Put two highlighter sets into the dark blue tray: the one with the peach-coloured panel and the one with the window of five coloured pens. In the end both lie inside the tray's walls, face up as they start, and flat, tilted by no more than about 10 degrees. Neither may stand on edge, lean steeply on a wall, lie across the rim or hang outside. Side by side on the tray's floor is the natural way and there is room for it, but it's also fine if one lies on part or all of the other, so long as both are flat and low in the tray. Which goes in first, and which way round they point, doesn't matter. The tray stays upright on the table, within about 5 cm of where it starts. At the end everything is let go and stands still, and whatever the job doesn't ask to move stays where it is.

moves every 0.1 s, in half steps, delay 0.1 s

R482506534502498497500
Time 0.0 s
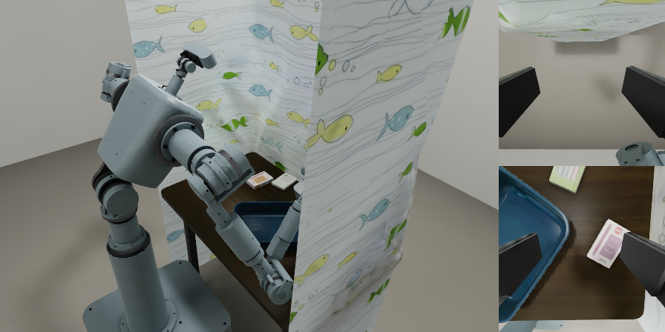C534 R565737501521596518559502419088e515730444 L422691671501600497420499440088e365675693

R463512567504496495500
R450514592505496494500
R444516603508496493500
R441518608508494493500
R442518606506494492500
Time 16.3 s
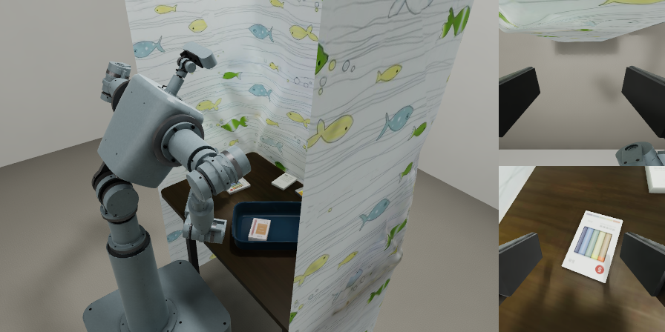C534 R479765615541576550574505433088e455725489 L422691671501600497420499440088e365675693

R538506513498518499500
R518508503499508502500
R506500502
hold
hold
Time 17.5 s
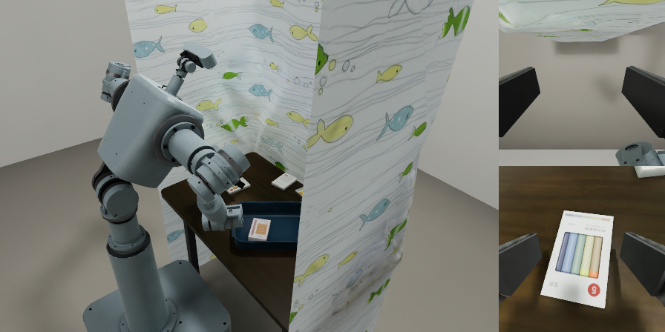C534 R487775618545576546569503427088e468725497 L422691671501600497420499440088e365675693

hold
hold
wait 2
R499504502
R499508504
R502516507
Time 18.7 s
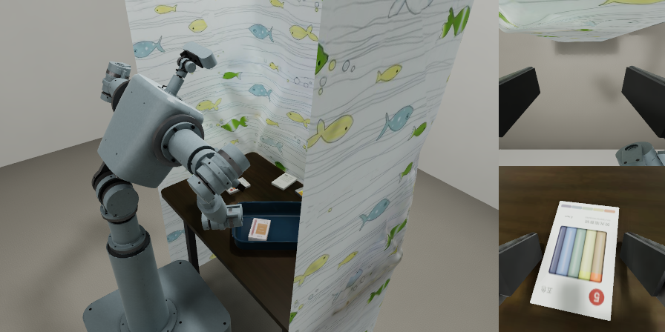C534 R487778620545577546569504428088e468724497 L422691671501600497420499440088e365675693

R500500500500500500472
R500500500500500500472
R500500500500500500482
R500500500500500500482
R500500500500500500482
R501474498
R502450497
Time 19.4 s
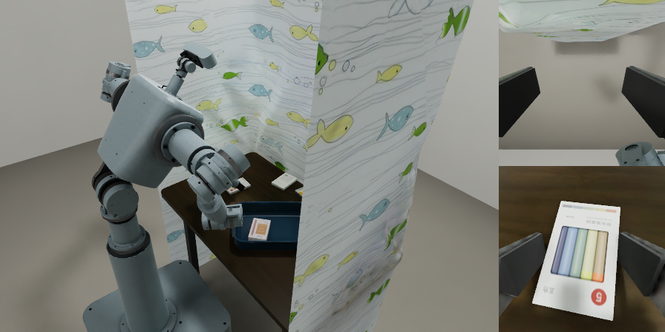C534 R487777620545577546569504428079e468724497 L422691671501600497420499440088e365675693

R508440489
R517438477
R508464489
R504494495
hold
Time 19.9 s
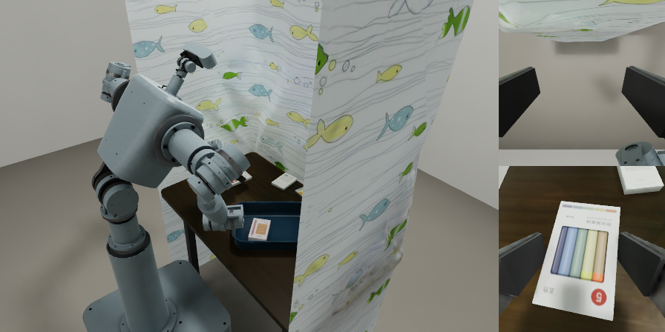C534 R488764617545576547569504428079e469726495 L422691671501600497420499440088e365675693

hold
hold
R520486473500494500490
R541474444500490500490
R558468421498488499490
R566464410498484499490e534536413
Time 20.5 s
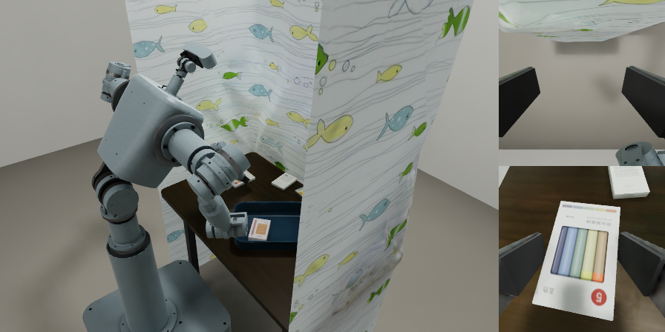C534 R494760609542576549573504432079e473729488 L422691671501600497420499440088e365675693

R573468404501484498490e531532406
R572474399500484500490
R572482399500484500490
R576488400500484497490
R578498394497484498490e537508396
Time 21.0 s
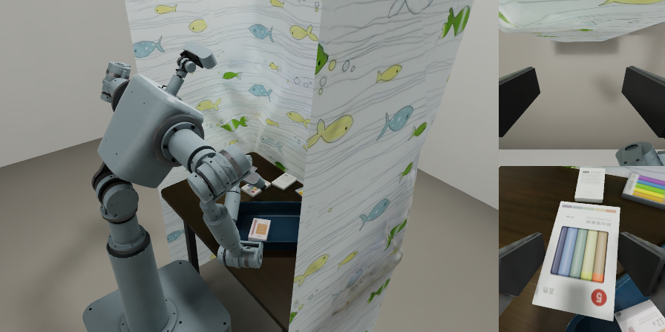C534 R514752581532576556585503447079e487736461 L422691671501600497420499440088e365675693

R577500395498486499490e531500391
R576506397500486500490
R573508397498484499490
R576520397498484499490
R576534397498484499490
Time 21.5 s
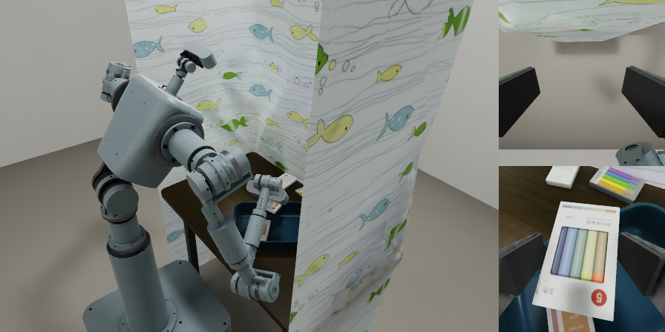C534 R533754554523576561592503462079e499733431 L422691671501600497420499440088e365675693

R559560417498486499490e513462388
R546586434497488498490e496468410
R520582463497494500490
R503568485
R498548496
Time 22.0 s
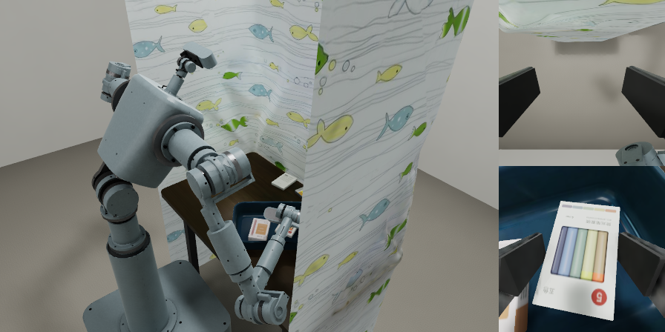C534 R544771540519576562595501469079e502726410 L422691671501600497420499440088e365675693

R498530499
R500514500
hold
hold
hold
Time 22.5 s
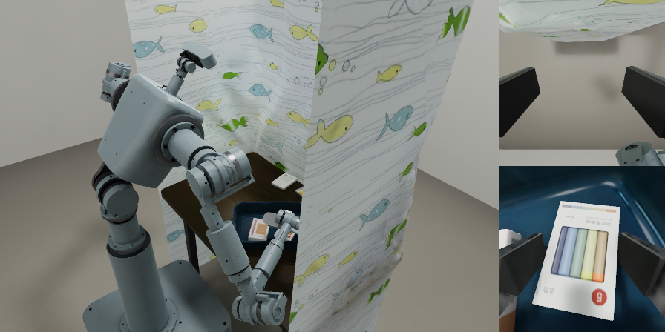C534 R543775540518577562595502469079e501726409 L422691671501600497420499440088e365675693

R500500500500500500514
R500500500500500500511
R500500500500500500507
hold
hold
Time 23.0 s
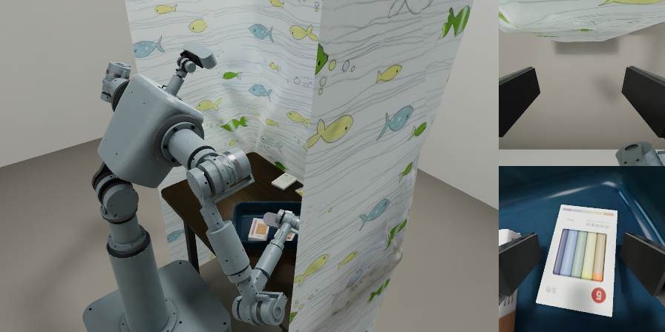C534 R543775540518577562595502469089e501726410 L422691671501600497420499440088e365675693

hold
R500468500
R500436500
R504406488
R505388476
R508412459
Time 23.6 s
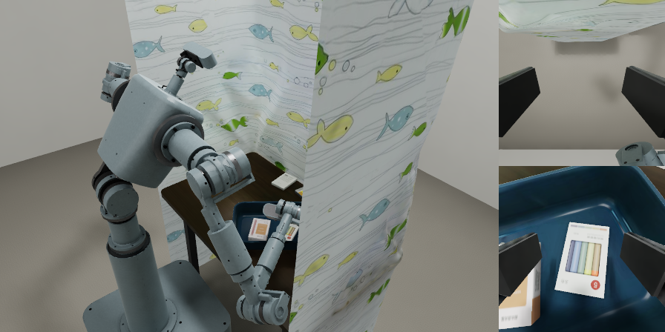C534 R543757538518577562595503470089e504725409 L422691671501600497420499440088e365675693

R511438444
R507470463e500484473
R502494491e493502500
hold
hold
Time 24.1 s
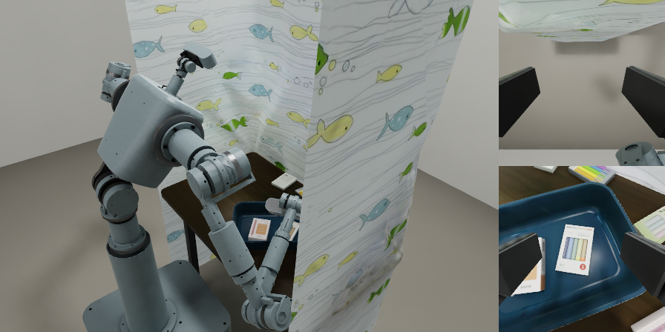C534 R544749530518576562595502469089e507721404 L422691671501600497420499440088e365675693

hold
hold
hold
hold
hold
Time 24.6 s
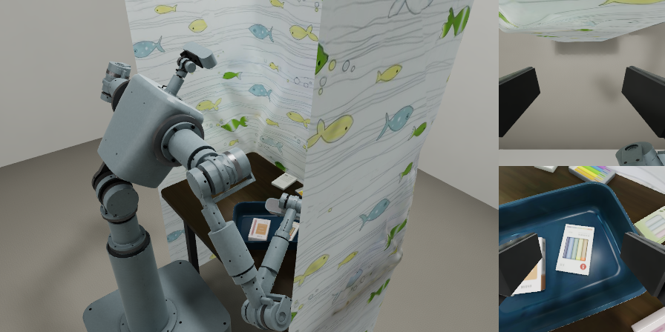C534 R544749530518576562595502469089e507721404 L422691671501600497420499440088e365675693

hold
hold
hold
hold
hold
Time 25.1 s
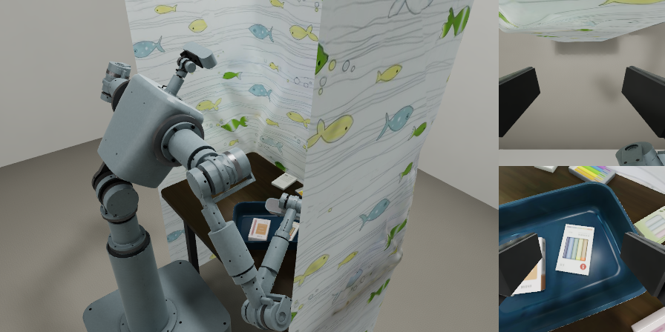C534 R544749530518576562595502469089e507721404 L422691671501600497420499440088e365675693

hold
hold
hold
hold
hold
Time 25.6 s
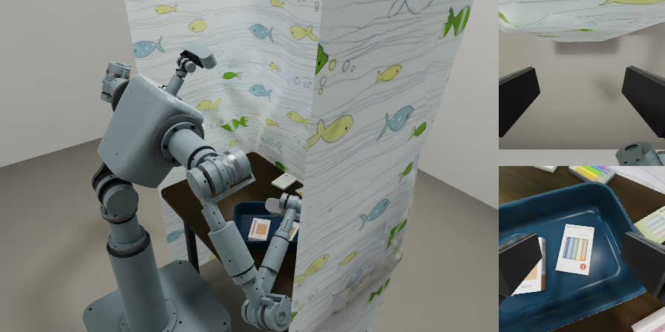C534 R544749530518576562595502469089e507721404 L422691671501600497420499440088e365675693

done
